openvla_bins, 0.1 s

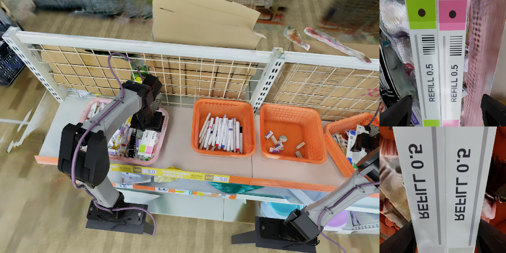R 703 104 931, 2 43 90, 91 36 -20, 51. L -153 9 878, 1 45 89, 99 14 -8, 64. Camera 909, 2 -47 -88

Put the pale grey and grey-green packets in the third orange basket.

128 128 128 128 128 128 130 128 128 128 128 128 128 179
